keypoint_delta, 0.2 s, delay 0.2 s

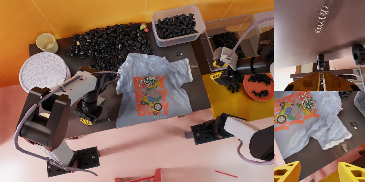R 292 649 260, -60 78 18, 30 1 95, 46. L -206 798 87, -21 81 -55, 94 1 -35, 3. Camera 834, 0 96 27, 100 0 0

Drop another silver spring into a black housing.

R500500500499500496501501504 L500500500511501497490501505
